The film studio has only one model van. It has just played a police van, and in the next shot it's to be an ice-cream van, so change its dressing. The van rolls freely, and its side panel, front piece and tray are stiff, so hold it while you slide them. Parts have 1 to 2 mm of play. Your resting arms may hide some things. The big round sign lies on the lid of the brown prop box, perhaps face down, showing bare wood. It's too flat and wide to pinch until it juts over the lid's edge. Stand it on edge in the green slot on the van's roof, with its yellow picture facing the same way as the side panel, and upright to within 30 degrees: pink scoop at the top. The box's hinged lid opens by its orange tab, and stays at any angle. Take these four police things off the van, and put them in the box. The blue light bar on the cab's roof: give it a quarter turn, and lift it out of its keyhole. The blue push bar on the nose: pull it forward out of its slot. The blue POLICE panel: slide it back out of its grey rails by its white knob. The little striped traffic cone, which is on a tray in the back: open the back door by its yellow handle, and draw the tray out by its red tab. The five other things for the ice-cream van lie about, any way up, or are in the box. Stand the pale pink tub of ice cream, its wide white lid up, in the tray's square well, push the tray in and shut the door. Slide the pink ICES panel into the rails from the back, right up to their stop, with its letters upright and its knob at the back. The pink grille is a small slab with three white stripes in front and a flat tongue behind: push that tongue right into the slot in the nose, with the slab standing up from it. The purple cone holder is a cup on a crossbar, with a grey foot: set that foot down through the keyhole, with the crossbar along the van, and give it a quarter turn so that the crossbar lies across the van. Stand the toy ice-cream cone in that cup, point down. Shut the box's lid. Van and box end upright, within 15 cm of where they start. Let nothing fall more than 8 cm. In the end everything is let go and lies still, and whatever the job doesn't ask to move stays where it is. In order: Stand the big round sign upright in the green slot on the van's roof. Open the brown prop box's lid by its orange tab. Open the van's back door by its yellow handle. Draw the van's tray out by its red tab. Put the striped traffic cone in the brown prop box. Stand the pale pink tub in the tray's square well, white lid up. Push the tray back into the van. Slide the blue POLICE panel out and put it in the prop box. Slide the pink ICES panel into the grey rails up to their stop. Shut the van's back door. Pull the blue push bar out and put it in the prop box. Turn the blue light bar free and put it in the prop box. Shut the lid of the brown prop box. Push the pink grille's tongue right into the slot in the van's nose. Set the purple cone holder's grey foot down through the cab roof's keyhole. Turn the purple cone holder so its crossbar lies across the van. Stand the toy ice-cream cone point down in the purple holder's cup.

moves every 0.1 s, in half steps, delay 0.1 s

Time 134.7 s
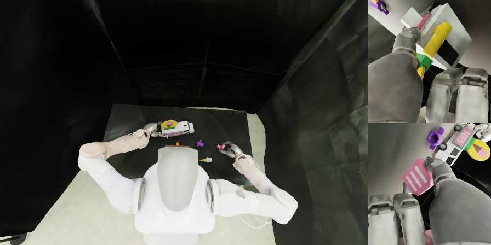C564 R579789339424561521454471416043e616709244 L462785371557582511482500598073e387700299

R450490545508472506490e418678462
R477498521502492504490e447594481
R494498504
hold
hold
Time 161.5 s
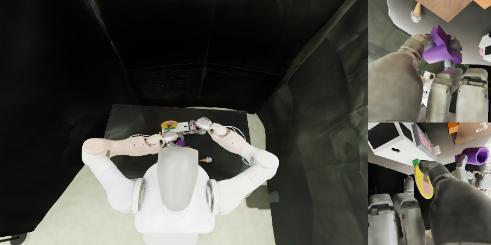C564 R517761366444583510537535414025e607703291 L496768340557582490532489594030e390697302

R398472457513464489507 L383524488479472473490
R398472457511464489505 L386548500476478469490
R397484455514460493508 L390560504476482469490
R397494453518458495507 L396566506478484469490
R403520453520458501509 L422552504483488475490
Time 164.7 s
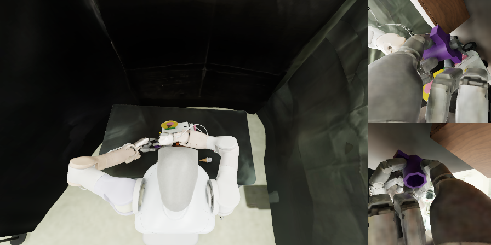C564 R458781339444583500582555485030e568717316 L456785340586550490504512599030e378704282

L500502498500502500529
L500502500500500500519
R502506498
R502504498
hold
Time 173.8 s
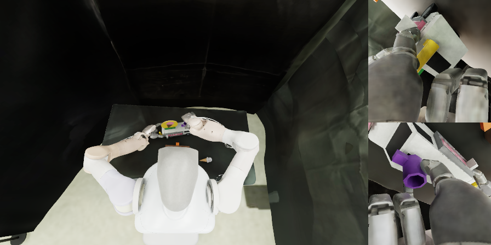C564 R508770379495600506514506401030e585695313 L463790372573568513483500599073e389710297

R502506498
R502506498
R502506496
R502506496
R502506498
R502506496
R502506496
R504506496
R502506496
R502506498
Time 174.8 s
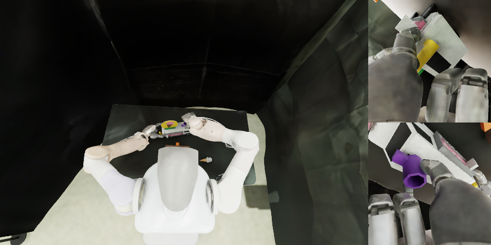C564 R508771379495600506514506401030e585694313 L463790372573568512483500599073e389710297

hold
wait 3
R500500502
R500500504
R500498504
R500498504
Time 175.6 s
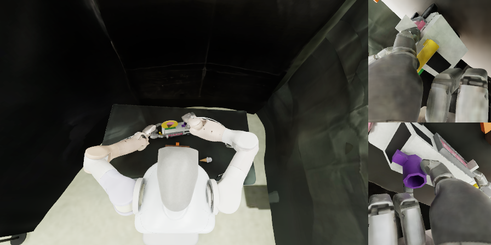C564 R508771379495600505514505401030e585694313 L463790372573568512483500599073e389710297

R500498504
hold
Re494492502
Re494492502
hold
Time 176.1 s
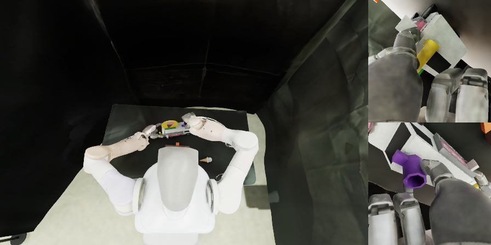C564 R508771379496600505514505401030e584693313 L463790372573568512483500599073e389710297

hold
hold
hold
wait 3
R500506500
R500512498
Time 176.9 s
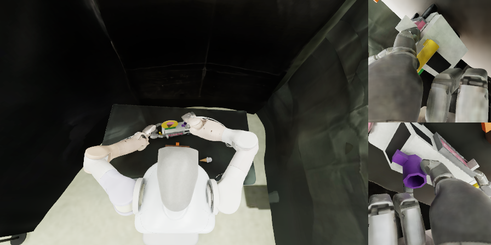C564 R508771379495600505514506401030e584693313 L463790372573568512483500599073e389710297

R500514496
R500512498
R500508498
R502508496
R502508496
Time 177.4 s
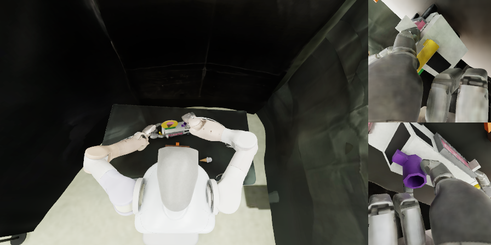C564 R508772380495600506514507401030e584694314 L463790372573568513483500599073e389710297

R502508496
R502508496
R502508496
R502508496
R502508496
R502506496
R502506496
R502508496
R502508496
R502508496
R502506496498494498490
R502504496498488498490
R502504496498482498490
R502504496498478500490
R502504496500476500490
R502504498500476498490
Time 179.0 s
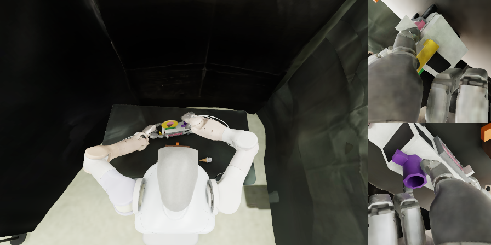C564 R508773380494600505529506404030e584693313 L463790372573568513483500599073e389710297

R502504498498482498490
R502504498498488498490
R502504498500494500490
R502504496
R502504498
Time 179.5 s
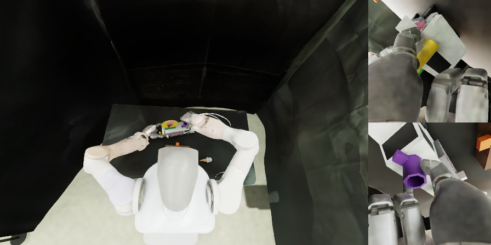C564 R508773379494600504540506409030e584692313 L463790372573568512483500599073e389710297

R502504498
R502504496
R502504498
R502504498
R500504498
R500504498
R502504498
R502504498
R502504498
R502504498
R500504498498486498490
R500504498498474498490
R502502498500466500490
R500502496500458500490
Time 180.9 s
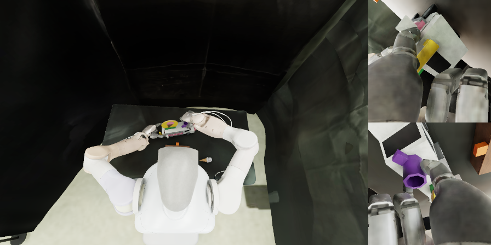C564 R508773380493600503553506415030e583691314 L463790372573568512483500599073e389710297

R500502496500456498490
R500502498500456498490
R500502498500466500490
R500502496500476500490
R500502496498486500490
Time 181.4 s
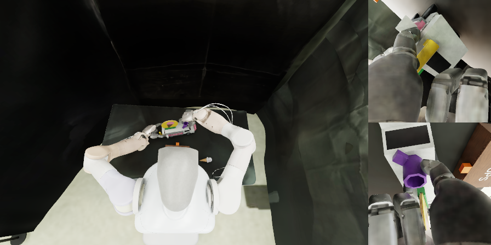C564 R508773379493600501579506440030e580691316 L463790372573568512483500599073e389710297

R500502496
R498502496
R498502498
R500502498
hold
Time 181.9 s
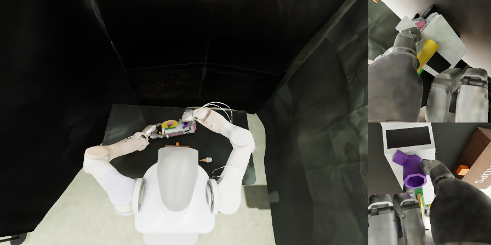C564 R508773379493600500582506443030e579691316 L463790372573568512483500599073e389710297

hold
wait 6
R500502496500500500529
R500502496500500500529
R500502498500500500518
hold
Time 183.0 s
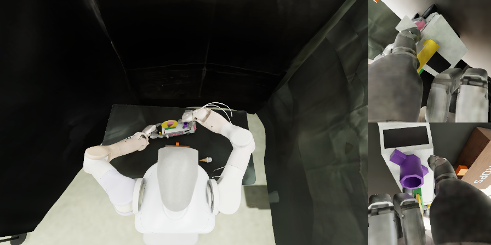C564 R508773379493600500582506443053e579691316 L463790372573568512483500599073e389710297

hold
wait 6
R500500502500514500500
R500500502500528500500
R500498500500540500500
R500498498500546500500
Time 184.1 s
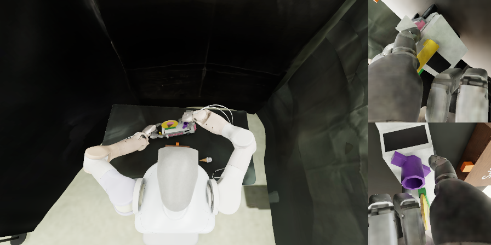C564 R508773379493600501575506434054e580691315 L463790372573568512483500599073e389710297

R500500498498548500500
R500500500498548500500
R500500500500548500500
R500502498500548500500
R500502498498536500500
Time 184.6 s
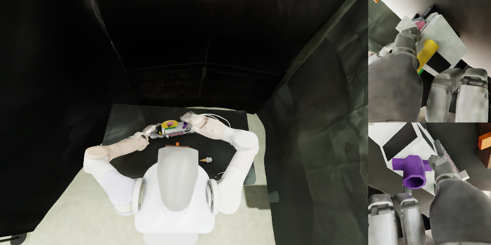C564 R508773379495600505533506406054e584692313 L463790372573568512483500599073e389710297

R500500498498526500500
R498500498500512500500
hold
R500500500500500500460
R500500500500500500460
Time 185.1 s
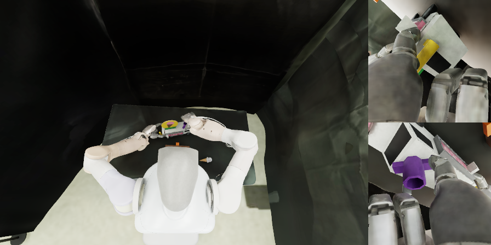C564 R508773379496600505517506402054e584694314 L463790372573568512483500599073e389710297

R500500500500500500483
R500500500500500500484
R500500500500500500484
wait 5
R500500500500488500490
R500500500500476500490
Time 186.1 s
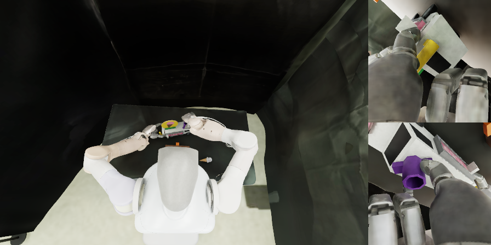C564 R508773379495600505519506402029e584694314 L463790372573568512483500599073e389710297

R500500498500468500490
R500500498500462500490
R500500500500460500490
R500500500500460500490
R500500500500460500490
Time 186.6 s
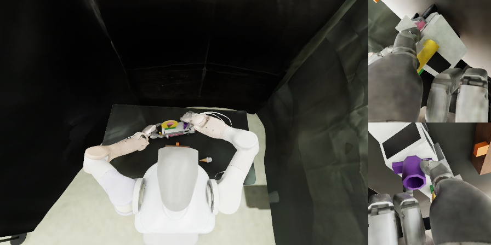C564 R508773379494600503551506414029e584692314 L463790372573568512483500599073e389710297

R500500500500458500490
R500500498500458500490
R498500498500460500490
R498500498498470500490
R498500498500478500490
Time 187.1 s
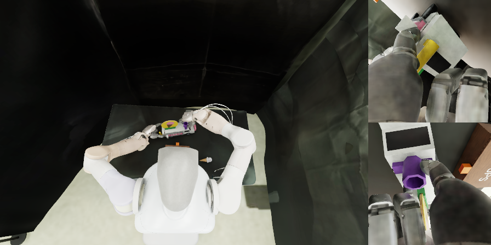C564 R508773379493600501579506439029e580691316 L463790372573568512483500599073e389710297

R498500500500488500490
hold
hold
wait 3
L500500500500498500490
L502500500
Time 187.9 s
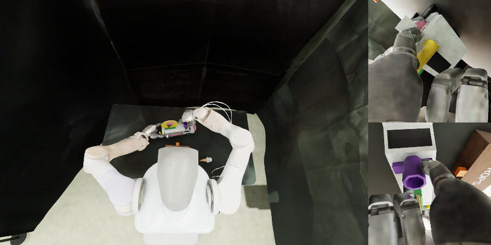C564 R508773379493600500584505445029e578692317 L463790372573568513483500599073e389710297

L502500500500496500490
L502500500500494500490
L504500500500494500490
L504500500500492500490
L502500498500494500490
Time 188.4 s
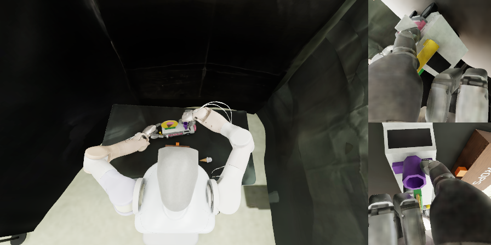C564 R508773379493600500583506445029e578692317 L463790372572568515479500598073e389710297

L502500500500496500490
hold
hold
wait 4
R500500498500500500528 L500500500500496500525
R500500498500500500528 L500500500500496500525
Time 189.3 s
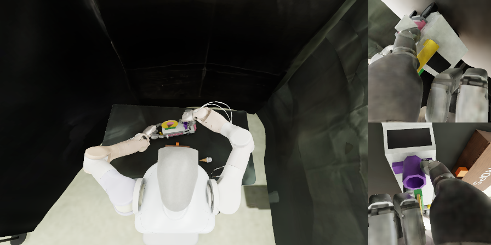C564 R508773379493600500583506445032e578692317 L464790372572568517478500598075e389710297

R500500498500500500517 L500500500500498500516
hold
hold
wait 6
R500482500 L488488499
R500462500 L474478495
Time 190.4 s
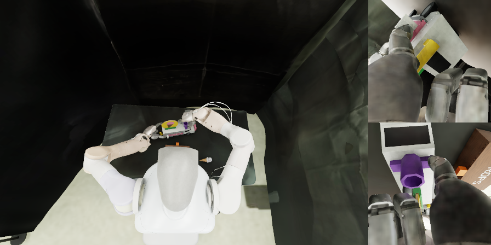C564 R508772379493600500583506445052e580691316 L463790371572567517477500597093e388709296

R515450483496508506500 L470474494
R530448466493516510500 L472472493
R557476445489532519500 L484484497
R574504422483544527500 L496496500
R580516416481546527500
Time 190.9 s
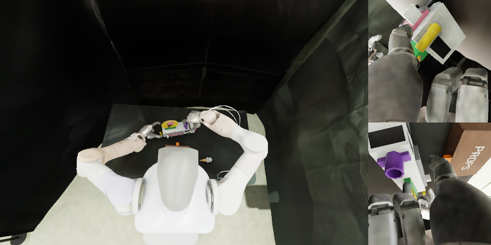C564 R514763371484599496575509434052e592687308 L457785370572568518476500597093e384705292

R578520416483544527500
R576528418483544527500
R576536420483546525500
R574542420483544525500
R572546420483542527500
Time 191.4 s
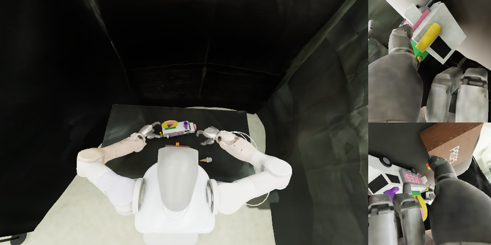C564 R537771346455589494533510406052e615694275 L458785370572568517477500597093e384705292

R570552422483542525500
R568556424485540523500
R566558424485538523500
R566562426485538523500
R551550443489530519500
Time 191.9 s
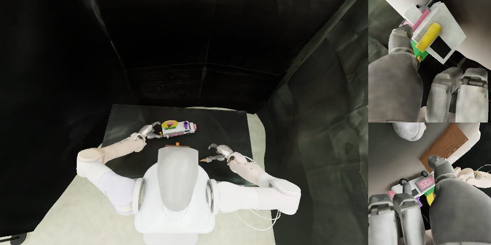C564 R557786325434575503493499400052e619697254 L458785370572568517477500597093e384705292

R536536458491522513500
R517518477494510506500
R504504494
hold
hold
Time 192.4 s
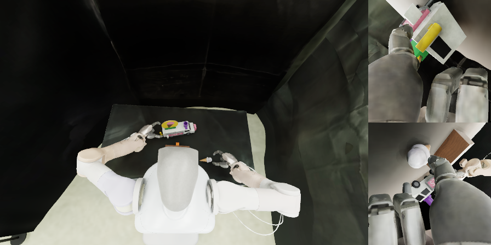C564 R563792318429570508481492402052e619697251 L458785370572568517477500597093e384705292

hold
R488506501
R480514501502500500500
R474522499
R470526500
R476522501
R484516501
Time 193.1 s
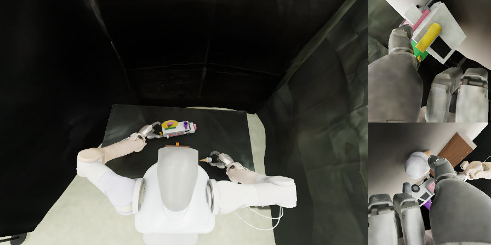C564 R557797318429570509481493402052e618699260 L458785370572568517477500597093e384705292

R490512501
R492510500
R496504500500500500460
R500500500500500500460
R500500500500500500481
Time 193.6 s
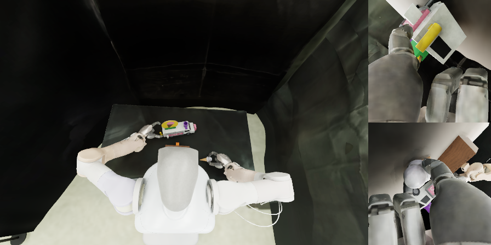C564 R555799318429570509481493402034e618700265 L458785370572568517477500597093e384705292

R500500500500500500481
R500500500500500500481
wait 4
R500482500
R500466500
R500460502
R500458502
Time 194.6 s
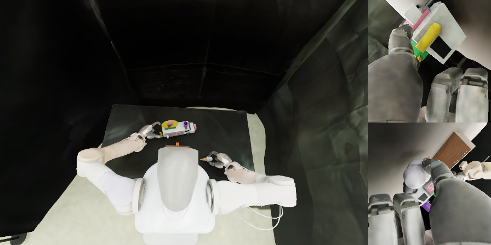C564 R555794318429570508481493402034e618699260 L458785370572568517477500597093e384705292

R502478502
R502496502
hold
hold
R491480524510498493490
R480458547517496487490
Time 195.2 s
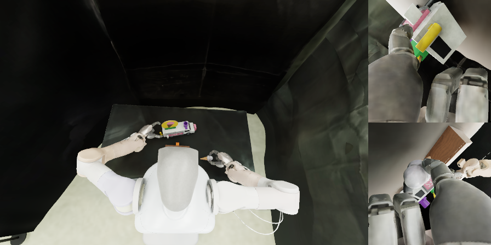C564 R554789320430571510481495402034e619697254 L458785370572568517477500597093e384705292

R473442565523496483490
R468432580529496480490
R466426580529494478490
R468424578527492475490
R474418573524492469490
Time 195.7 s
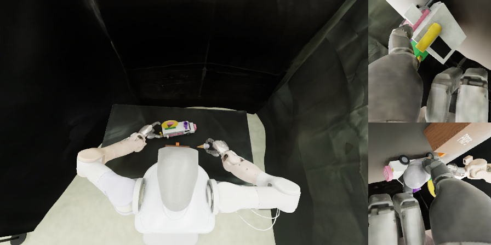C564 R546772339444579525488522403034e619696256 L458785370572568517477500597093e384705292

R478410567520490465490
R481404563516490461490
R483402559516490457490
R467414562513488449490
R449428567513486443490
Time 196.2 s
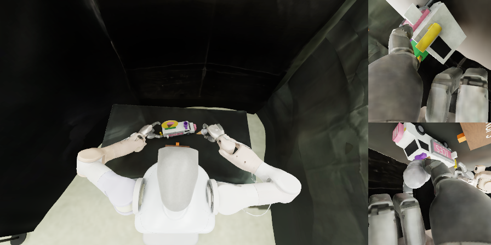C564 R540747357474590535509538408034e616693266 L458785370572568517477500597093e384705292

R423464564509486441490
R405498561505486442490
R397516556503486444490
R397522554503488446490
R418520538502488458490e394500588
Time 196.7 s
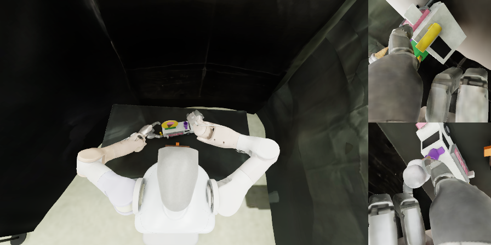C564 R518743374521589540539530413034e598682302 L458785370572568517477500597093e384705292

R439516525502492470490e423514554
R471510512501496486490
R490500501
hold
hold
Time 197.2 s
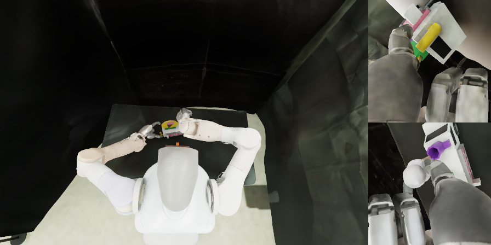C564 R508746379535584542548523415034e582682314 L458785370572568517477500597093e384705292

hold
R502510502
R502520502498500498490
R502530502
R500536500
R500538500e502538504
R500536500e504542502
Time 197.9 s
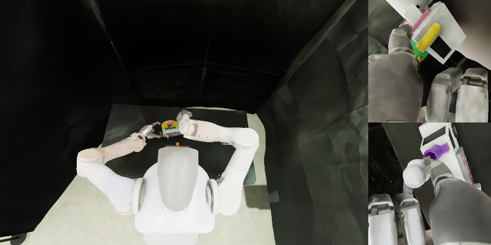C564 R508753379535584542549522415034e581685315 L458785370572568517477500597093e384705292

R502534498
R500530500
R500520500
R500512500e506526498
R500506500e506524496
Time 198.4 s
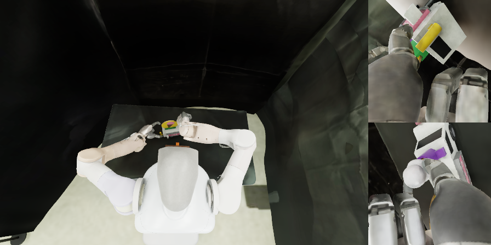C564 R508760379535584542549522415034e581691315 L458785370572568517477500597093e384705292

R502504498
hold
hold
R500502500498500500540
R500502500498500500540
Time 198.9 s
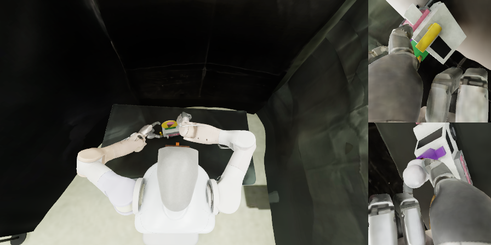C564 R508760379535584542549522415040e581694315 L458785370572568517477500597093e384705292

R500500500500500500530
R500500500500500500511
hold
hold
hold
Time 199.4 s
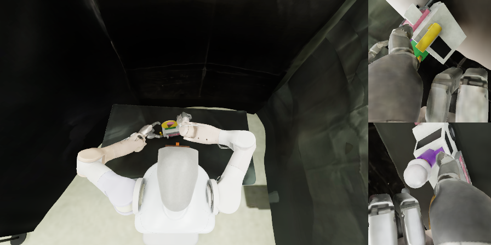C564 R508761379535584541549521415076e582694315 L458785370572568517477500597093e383704291

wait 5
R500480500 L485482481500500500491
R500460500 L470464464500500500490
R500444500 L453450450500498500480
R500434500e514490491 L447440439500498500485
R500446502e512498493 L453452452500498500488
R502464502 L464466468500498500493
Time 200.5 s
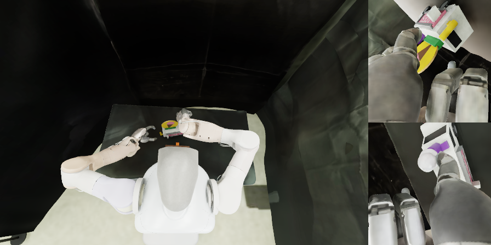C564 R508748379535584541549521415076e584690314 L449773358572567517477500597066e375697278

R502480500 L483482483
R500494500 L496496496
hold
hold
hold
